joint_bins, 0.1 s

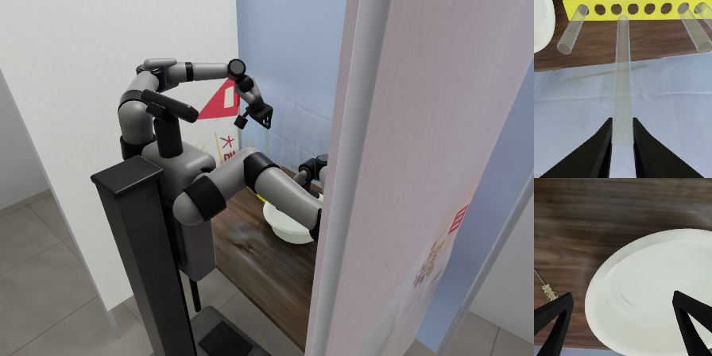R joints -16 82 -15 -142 -21 -47 -85, 307 -193 167, 0 -2 -100, 4 100 -2, 89. L joints -90 45 -69 -89 -52 -57 -37, 500 115 327, 40 -11 -91, 27 96 0, 17. Camera -433 -666 909, 63 53 -56, 64 -77 0

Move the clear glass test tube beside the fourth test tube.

128 128 128 128 128 128 128 252 127 127 127 127 130 130 126 36
